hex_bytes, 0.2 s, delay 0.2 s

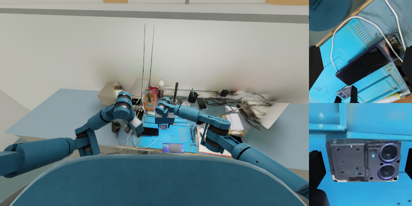R 69 762 444, 0 100 1, 100 0 -5, 72. L -129 606 316, 0 100 0, -72 0 69, 72. Base. Head 0 48. Camera 782, -1 74 68, 100 1 0

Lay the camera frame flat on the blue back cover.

805801811800800800009800800800800800800017800800800800800
